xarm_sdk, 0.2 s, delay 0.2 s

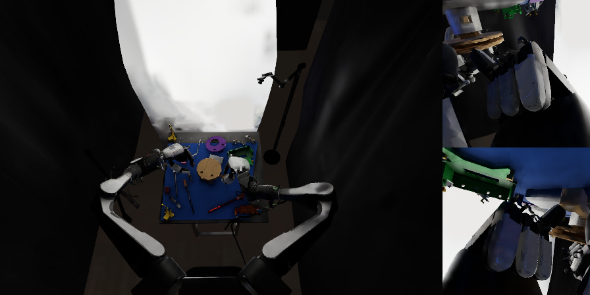R 422 -43 54, 14 86 -49, -98 20 9, 23, tips 47 99 66, 49 49 71, 27 75 4, 40 74 -11, 54 71 -26. L 450 118 78, -56 -79 -24, 73 -61 30, 20, tips 31 -97 70, 28 -54 73, 13 -73 13, 26 -76 -3, 41 -77 -15. Camera -139 -24 1206, 53 0 -85, 0 -100 0
right.set_servo_cartesian([422.1, -43.2, 54.0, 169.9, 60.4, -110.4])
right.set_gripper_position(200)
right.move_thumb(46.8, 98.8, 65.8)
right.move_index(49.0, 49.3, 71.0)
right.move_middle(27.2, 74.8, 3.5)
right.move_ring(40.2, 74.4, -10.9)
right.move_little(53.9, 71.0, -25.8)
left.set_servo_cartesian([450.2, 118.1, 78.1, 129.3, 67.5, 1.7])
left.set_gripper_position(177)
left.move_thumb(30.6, -97.4, 70.2)
left.move_index(27.9, -54.0, 72.6)
left.move_middle(13.2, -72.9, 13.4)
left.move_ring(26.3, -76.2, -2.5)
left.move_little(41.4, -76.9, -14.5)

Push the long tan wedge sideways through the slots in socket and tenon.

right.set_servo_cartesian([414.5, -63.9, 48.7, 169.1, 59.8, -111.3])
right.set_gripper_position(261)
right.move_thumb(46.8, 98.5, 65.7)
right.move_index(49.0, 49.9, 70.8)
left.set_servo_cartesian([450.4, 118.2, 78.3, 129.2, 67.6, 1.7])
left.set_gripper_position(210)
left.move_thumb(30.7, -96.6, 69.9)
left.move_index(27.9, -54.4, 72.5)
